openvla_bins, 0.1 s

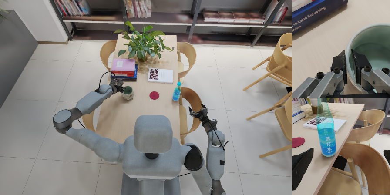R 374 58 1247, -24 -66 71, 97 -21 13, 100. L -195 -81 1451, 33 -9 94, 85 47 -25, 9. Camera 1271, -2 -51 -86

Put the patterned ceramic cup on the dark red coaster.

128 128 128 128 128 128 255 141 123 123 129 127 127 0
